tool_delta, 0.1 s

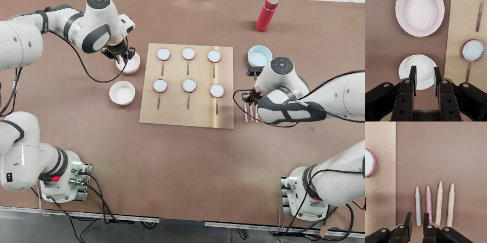R 318 1098 452, 1 100 5, 100 -1 1, 19. L -250 1004 604, 0 100 1, 100 0 -5, 24. Camera 1206, 1 95 32, 100 -1 0

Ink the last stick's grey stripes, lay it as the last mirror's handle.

R493539453501502500501 L500500500500500500501
